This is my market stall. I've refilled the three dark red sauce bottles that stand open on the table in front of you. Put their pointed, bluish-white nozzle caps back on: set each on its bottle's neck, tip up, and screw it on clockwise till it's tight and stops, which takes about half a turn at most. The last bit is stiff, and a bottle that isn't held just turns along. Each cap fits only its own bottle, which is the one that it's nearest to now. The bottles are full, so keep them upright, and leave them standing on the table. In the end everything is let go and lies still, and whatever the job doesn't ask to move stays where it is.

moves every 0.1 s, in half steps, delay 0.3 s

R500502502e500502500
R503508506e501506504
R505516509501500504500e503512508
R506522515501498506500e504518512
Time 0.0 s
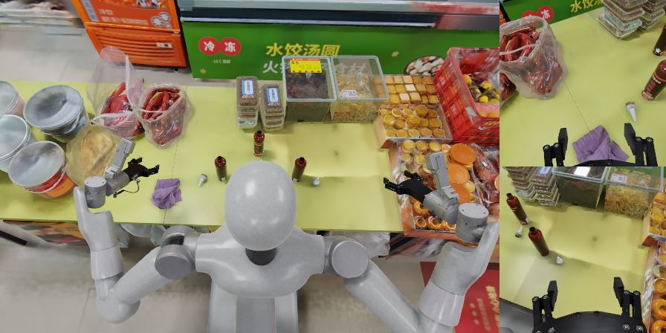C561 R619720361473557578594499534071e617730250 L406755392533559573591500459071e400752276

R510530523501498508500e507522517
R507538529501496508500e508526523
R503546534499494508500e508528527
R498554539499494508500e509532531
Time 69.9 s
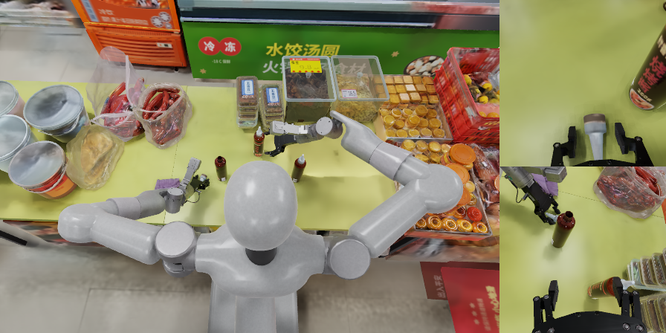C561 R517746409426564519496467594070e618684338 L448816406526567569593500464049e387717324

L501508508
L503504504
hold
hold
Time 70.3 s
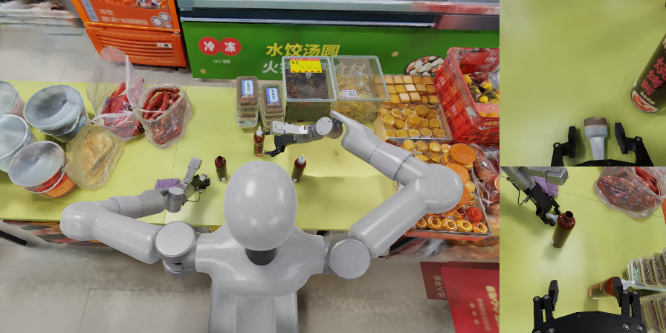C561 R517746409426564519496467594070e618684338 L448817407526567569593501464049e387717325

hold
hold
L500500500500500498462
L500500500500500498462
L498500500500500500474
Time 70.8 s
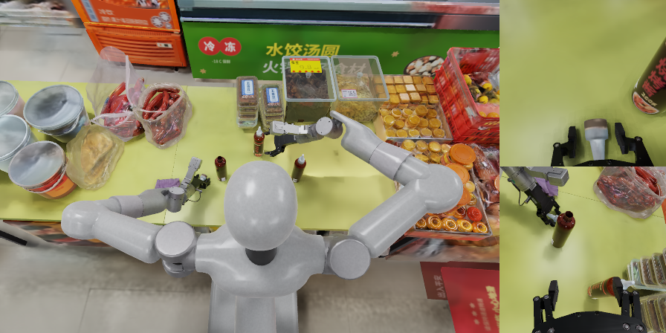C561 R517746409426564519496467594070e618684338 L449817408526567569593501464049e387718326

L498500500500500500484
L498500500500500500484
L498500500500500500484
hold
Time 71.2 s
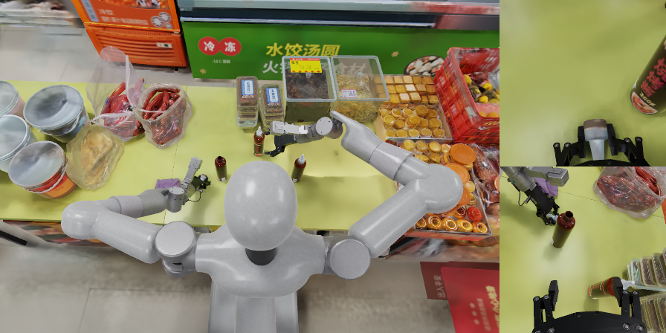C561 R517746409426564519496467594070e618684338 L449817407527567569593500464027e387718326

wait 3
L500492500
L500484500
L502478502502510510490
L504476501501520520490
L504474501500524526490
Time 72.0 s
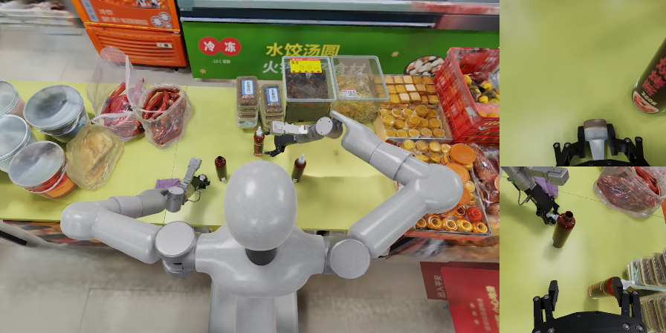C561 R517746409426564519496467594070e618684338 L448816407526567569593500464027e387717325

L502474500498526529490
L504472501498526527490
L504470501500526526490
L504468501500526528490
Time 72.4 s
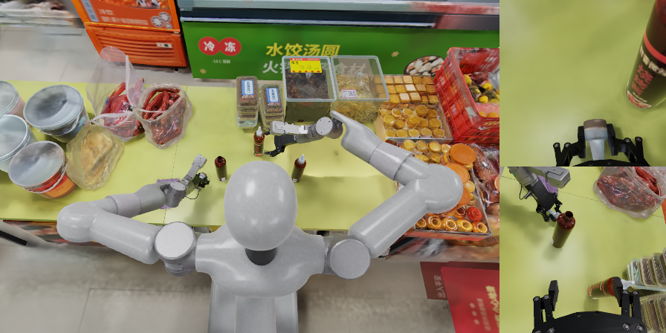C561 R517746409426564519496467594070e618684338 L449812407525571565586514451027e386714324

L504468501500526528490
L508464501500526528490
L510464500498528529490
L512460502498528527490
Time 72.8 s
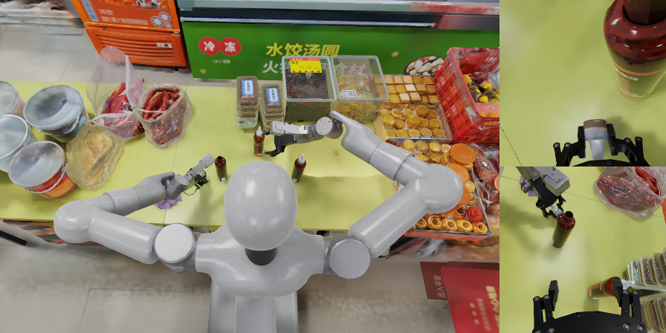C561 R517746409426564519496467594070e618684338 L449807407522577560571530436027e386711324

L510460502500526526490
L514458502500526528490
L514458502500528528490
L517458503500528528490e511480521
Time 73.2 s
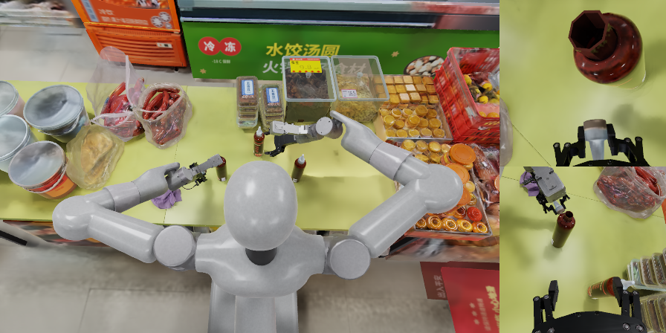C561 R517746409426564519496467594070e618684338 L450800407516582555549542424027e387707326

L516460501500526528490e514478524
L523458505500528526490
L521458505500528528490
L519460503501528530490
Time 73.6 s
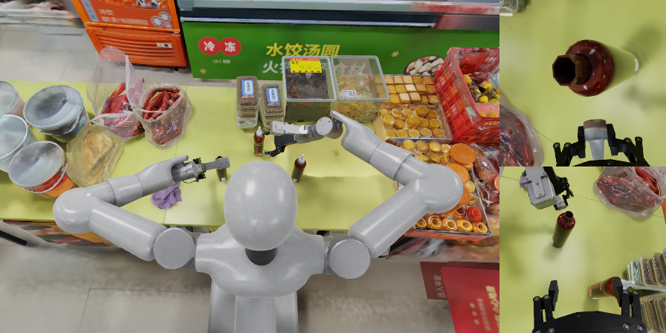C561 R517746409426564519496467594070e618684338 L452792407509585552524549416027e389702330

L521462503499528531490
L521464503498528529490
L521464505500528528490e537458531
L521468505501526530490e539460530
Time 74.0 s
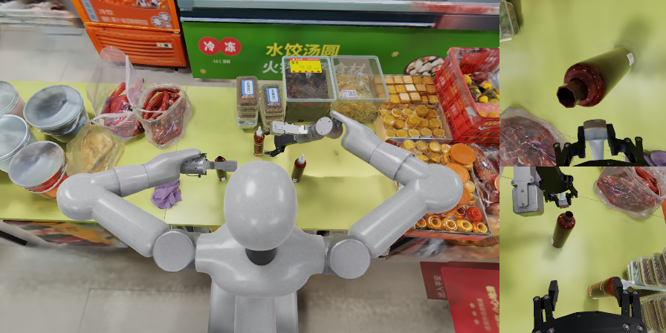C561 R517746409426564519496467594070e618684338 L456784408502586551496551414027e395693336

L525468504500526528490
L523470506500528528490
L519474505501528530490
L519476503501528530490
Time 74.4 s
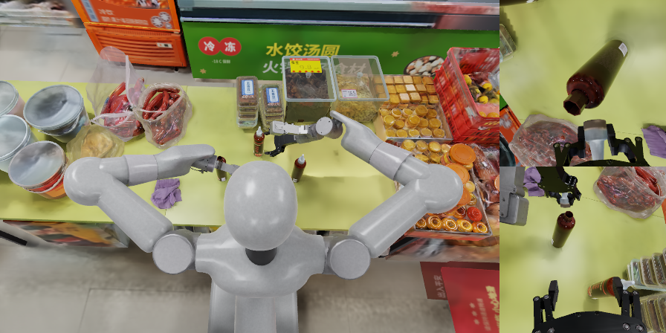C561 R517746409426564519496467594070e618684338 L460777408493586550469546417027e403684343

L519478503499528531490e546470519
L515480506499526531490e541480518
L521484503500526528490
L519484503500528528490
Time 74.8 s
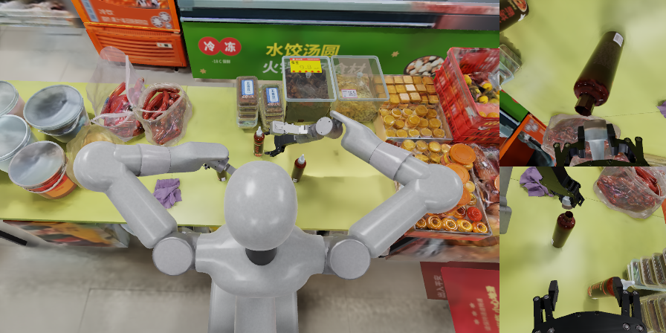C561 R517746409426564519496467594070e618684338 L464772409485584552444537425027e414674347

L514486502499528531490
L512488502499526531490e540484510
L513488504499526531490e534492511
L516492501498526527490
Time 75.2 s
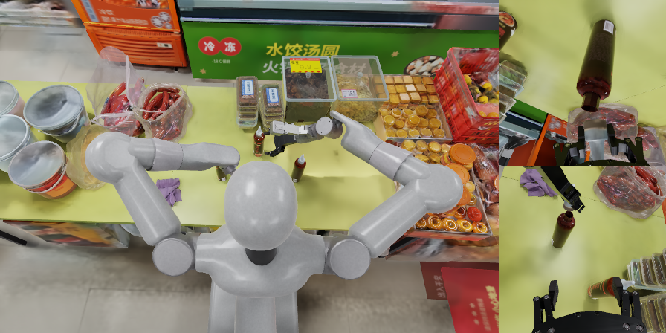C561 R517746409426564519496467594070e618684338 L468769410479581555425522438027e423669350

L516490501500528528490
L506494501501516518490
L500500498499504506490
L496502499
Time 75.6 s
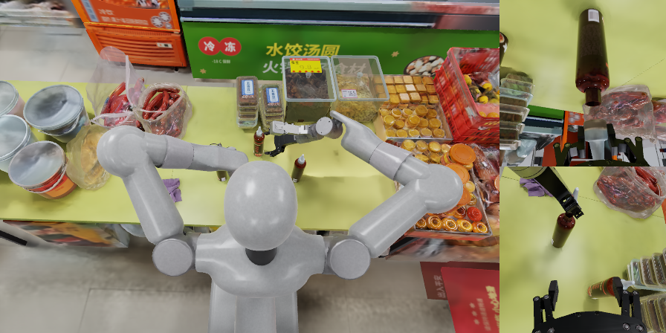C561 R517746409426564519496467594070e618684338 L470766411473576560411505454027e430666351

hold
hold
R498504500e500504502
R488514504501500504500e498512510
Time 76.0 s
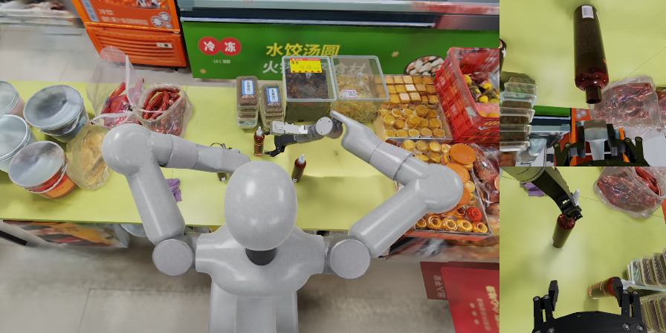C561 R517746409426564519496467594070e618685338 L471766411472574561409500458027e433664351

R473530508501500508500e493526521
R459546508500498512500e489540534
R446558506499498516500e484554541
R436570504495500519500e480568544
R429578497494502523500e479582544
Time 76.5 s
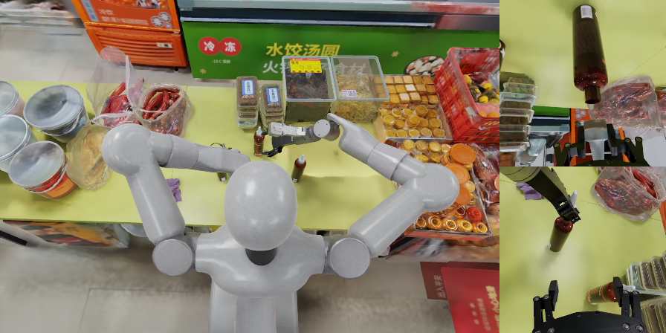C561 R514749411423561520497465594070e618688340 L471766411472574561409500458027e433664351

R424580492492506528500e478594538
R423582486490508530500e474606530
R424580481489510532500e473614520
R430580477485514533500e471618509
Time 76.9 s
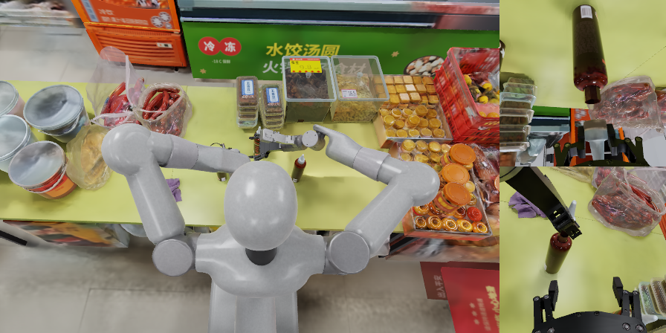C561 R501761413415548521504466594070e614702348 L471766411472574561409500458027e433664351

R437576475483518533500e471620496
R448572476483520533500e471616484
R460568476481522531500e472608474
R472564476480522527500e475596468
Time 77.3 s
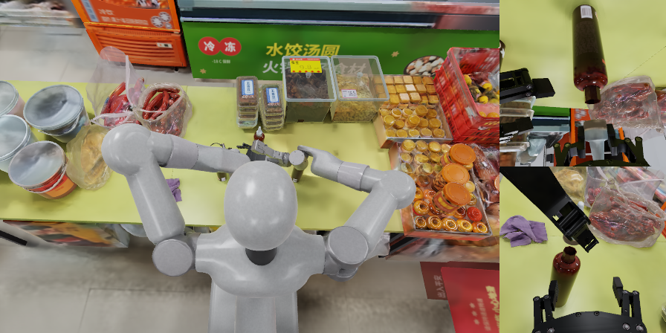C561 R486774411408529528520474594070e609723351 L471766411472574561409500458027e433664351

R480556479483522523500e478582465
R487548482485518519500e481566467
R492536485488514514500e485550472
R497524492493510507500e491530481
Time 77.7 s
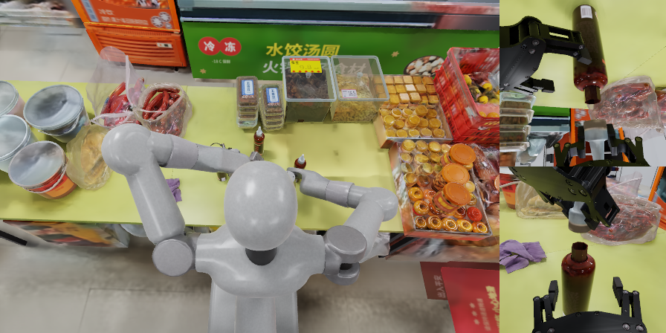C561 R479785408409513540539490591070e604742347 L471766411472574561409500458027e433664351

R497512494e497512492
hold
hold
hold
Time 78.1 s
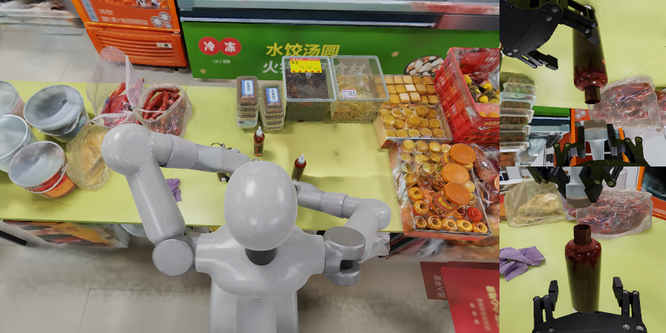C561 R478791406412509547548500588070e602751342 L471766411472574561409500458027e433664351

hold
R492500503 L500508500
R487498506 L498516502
R485496508 L498520502
R487496510 L498516502
R489498508 L500514502e488522512
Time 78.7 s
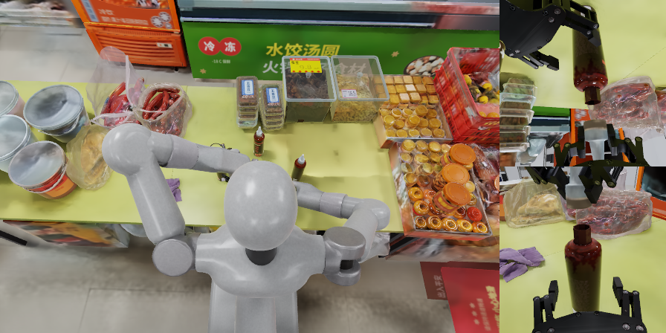C561 R477791406413509548548500588070e601752343 L471766411472574561409500458027e434665352

R487500508 L500514502e486524512
R489500508 L502516498
R489498508 L502510500
R491498507 L502508502
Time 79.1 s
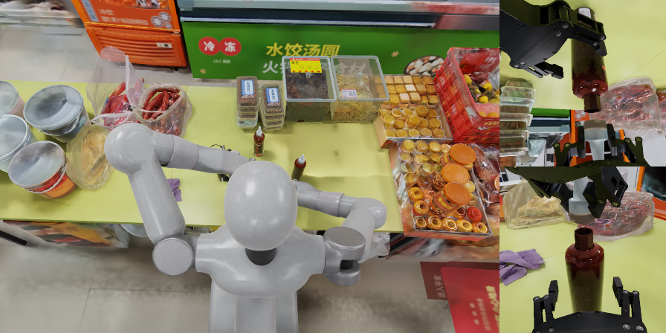C561 R475791407413509548548500588070e599752344 L470770411471574561409499458027e433667354

R491498507 L502508502
R491500505 L500510500
R493500505 L500510500e491516507
R493498505 L500508500e491516507
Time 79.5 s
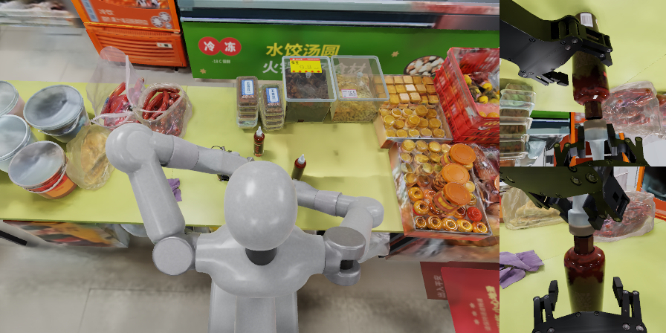C561 R473791408413509548548500588070e597753345 L470772411472574560409500458027e433670355

R495498505 L502508500
R493498505 L502506500
R495500505 L502506500
R495498505 L502506500
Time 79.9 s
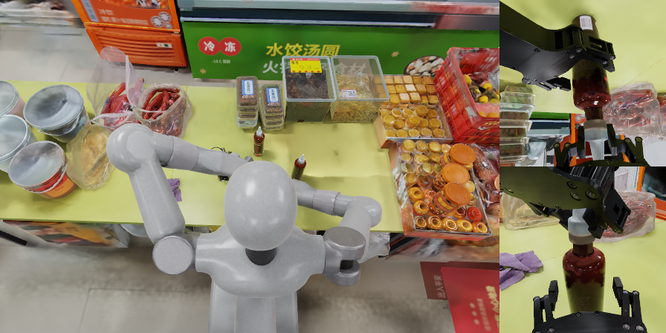C561 R471792409413509548548500588070e595753345 L470773411471574560409499458027e432672356

R495498505 L502506502
R493498505 L500506502
R493500505 L500506500
R493500505 L500508500
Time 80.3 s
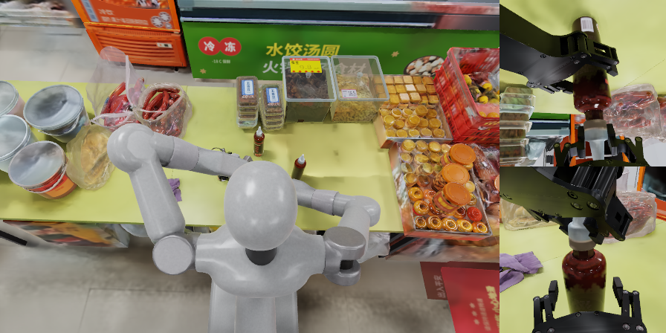C561 R470792410413509548548500588070e594753346 L470774411472574560409500458027e432672357

R495498505 L500508500
R496498503 L500504500e492512503
Le492510503
hold
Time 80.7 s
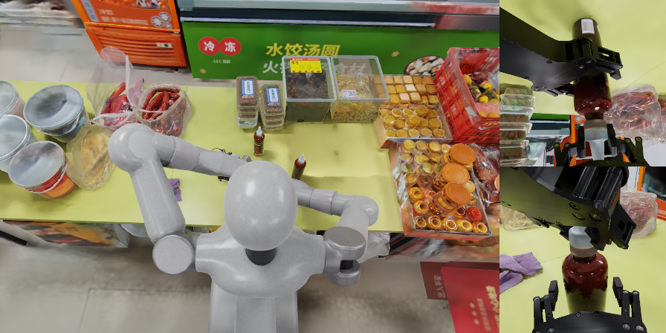C561 R469792410413509548548500588070e593754346 L470775411472574561409500458027e433673357

hold
hold
R500498502500500500462
R500498502500500500462
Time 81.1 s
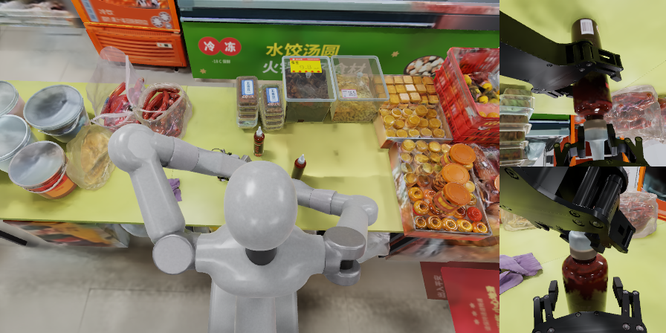C561 R469792411413509548548500588070e593754346 L470776411471574561409499458027e432674358

R500500500500500500473
R500500500500500500483
R500500500500500500483
R500500500500500500484
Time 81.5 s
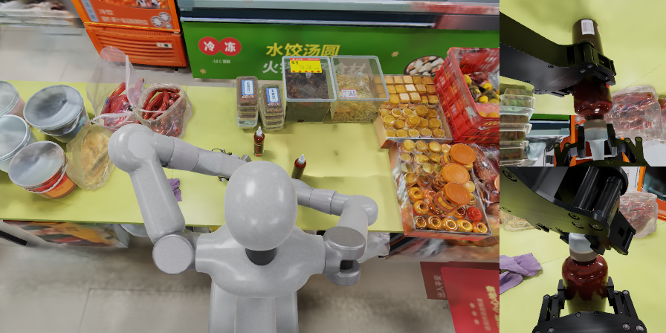C561 R469792411413509548548500588049e593754346 L470776411472574561409500458027e432674358

L500504500
L500506500
L500508500
L500510498
L500512498
L499514496
L499514496498518500490
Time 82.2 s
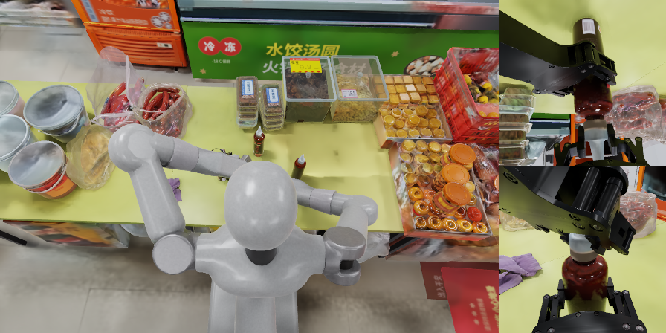C561 R469792411413509548548500588049e593754346 L470776412472574561409500458027e432675358

L499514494498534500490
R500500500500500500490 L500500500500500500490
L500500500500500500490
L504502501500510500490
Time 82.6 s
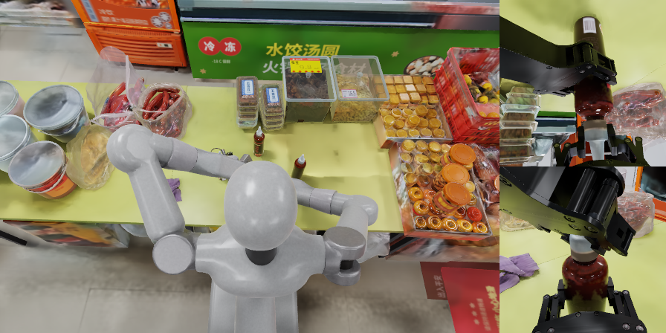C561 R469792412413509549549500587049e593754346 L471776413477573564406501465027e431674358

L500500498500506500490
hold
hold
L497504494
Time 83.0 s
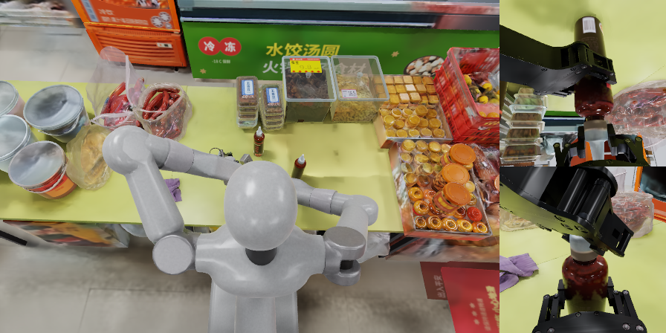C561 R469792412413509549549500587049e593754346 L471776413480573565405502469027e429674356

L497506492498500500490
L497508492
L495510491496500501490e480520503
L494514489494500503490e478524503
L494514487
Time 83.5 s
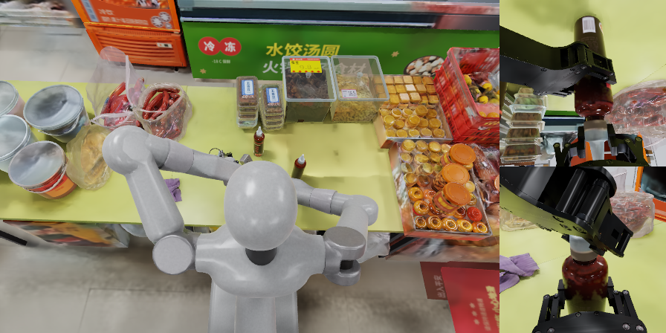C561 R469792412413509549549500587049e593754346 L471776413480573566405502469027e428674356

L496514488494516501490
L496514488494534501490
L494514487496540501490e432514466
L494514487496540501490e425524463
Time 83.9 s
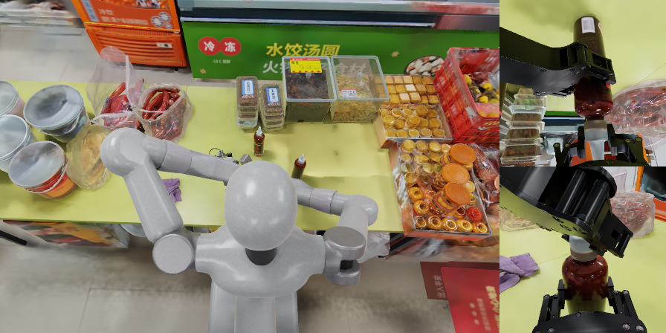C561 R469792412413509549549500587049e593754346 L471776413481573566404501471027e425677356

L494514487494536501490
L494514487494536501490
L494514487496538501490e438526455
L492512487496538501490e434538452
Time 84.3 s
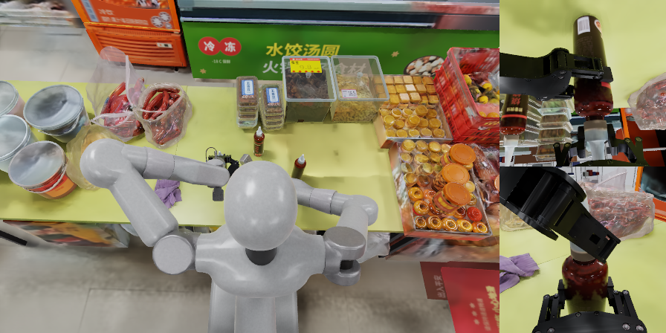C561 R469792412413509549549500587049e593754346 L472776413500573569400500500027e413679349

L492514487494536501490
L492512489494536501490
L493512491496536501490e457532460
L493512491496536501490e460540462
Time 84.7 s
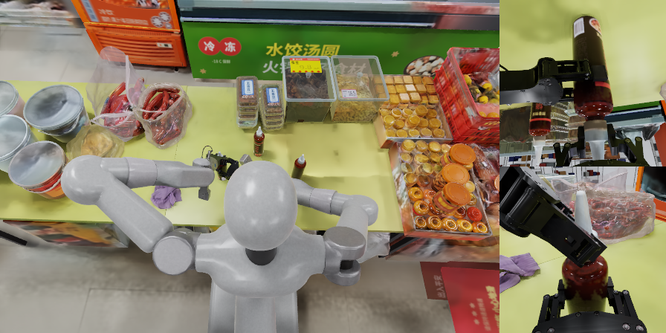C561 R469792412413509548549500587049e593754346 L472776412520573566404500529027e401682340

R503500504 L493512491496536501490
R503500504 L493512493496536501490
L493512493496538501490
L493512493496538503490e486528490
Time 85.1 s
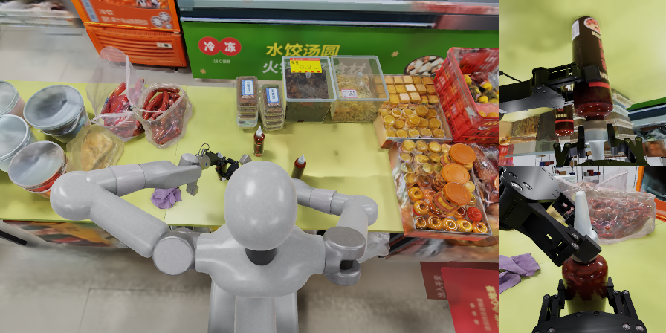C561 R469792411413509548548500588049e593754346 L472776412537573557417499555027e394687333

L491512493496536503490e487534496
L493512493496534501490
L493512495496536503490
L493512495496538503490
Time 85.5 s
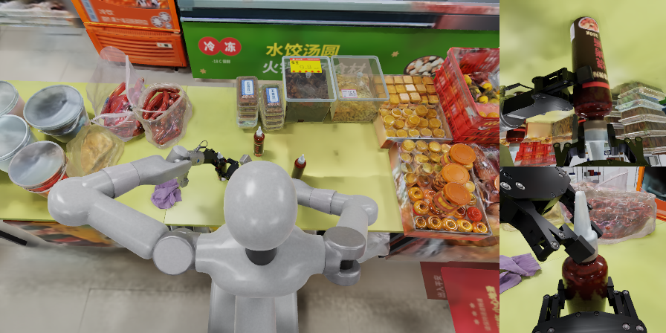C561 R469792411413509548548500588049e593754346 L472776411552573544437498577027e392690331

L493512495496538503490e508520523
L493512497496538503490e506528525
R503500506 L496510499498536498490
R505500505 L496508499498538500490
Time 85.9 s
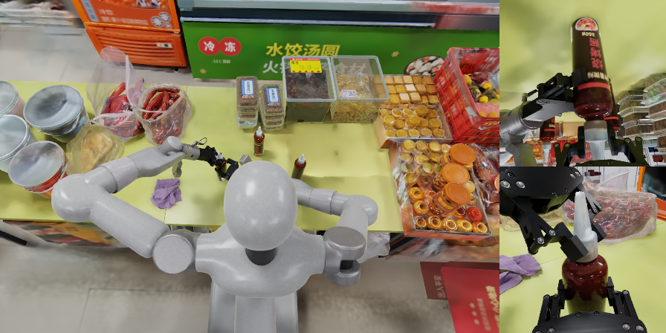C561 R469792411413509548548500588049e593754346 L472776411562574527461499592027e394691334

R505500505 L496508499498538502490
R503500506 L496508499498538502490e524522539
R503500506 L496508499498538502490e524526539
R505500505 L496508501498538502490
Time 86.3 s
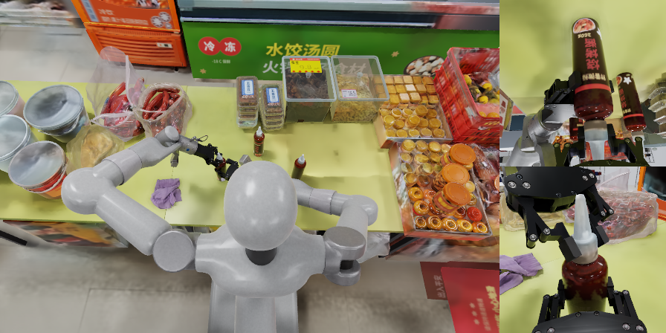C561 R468792411412509548548500588049e592754346 L472777410567573508489500599027e397694340

R505500505 L496506501500540502490
R505500505 L496506501500540502490
R505500505 L496506501500538502490
R505500505 L496504501500538502490
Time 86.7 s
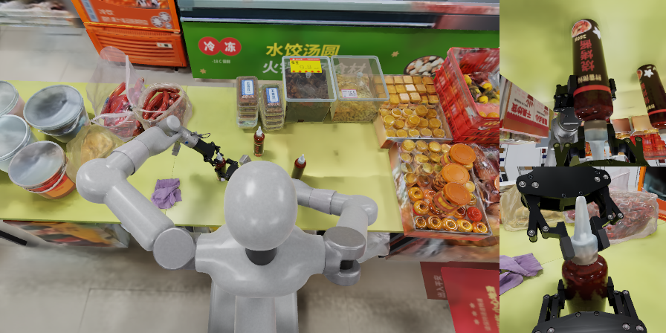C561 R468792411412509548548500588049e592754346 L472777410566574488518500598027e403698349

R505500505 L496504501498522502490
R505502505 L496506503
L494504499
L494502499
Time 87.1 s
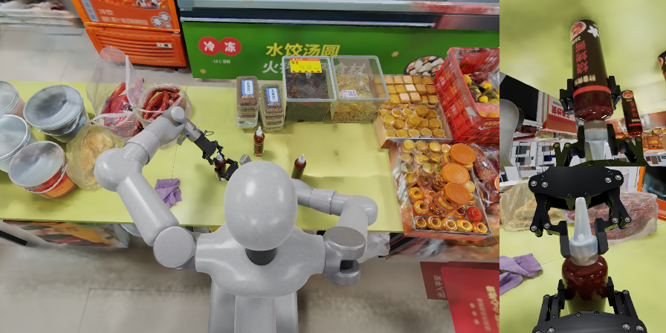C561 R468792411413509548548500588049e592754346 L472777409561574471543499590027e412700357

L494504499
L494504499
L494504499
L494502499
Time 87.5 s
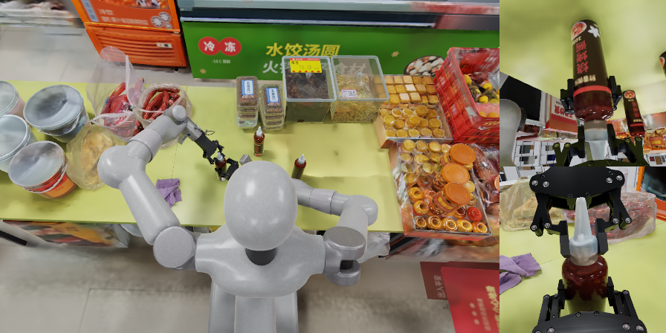C561 R469792411413509548548500588049e593754346 L472777410560574470544500590027e414699358

L494502499500500500532
L494504499500500500532
L496502499500500500525
R497500494 L502500500500500500507
R497500494
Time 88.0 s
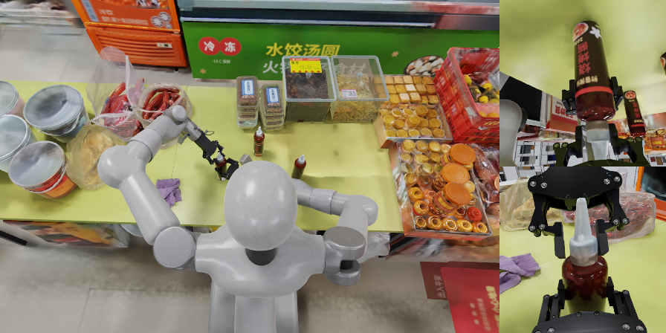C561 R469792412413509549549500587049e593754346 L472778410560574470544500590042e414699358

R497500496
R497500496
L502498500
hold
L502496500500484500500
L506494499500468500500
L500494498500466500500
L500496498500468500500
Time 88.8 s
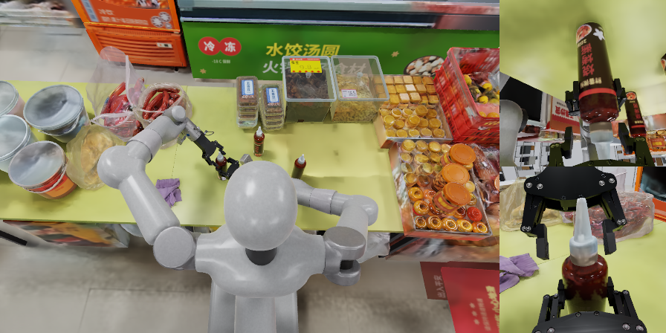C561 R469792412413509549549500587049e593754346 L472778410561574472542500591057e413699357

L498498498500466500500
L498498498500466500500e454504454
L500496498500466500500e456512454
L504494499502466498500
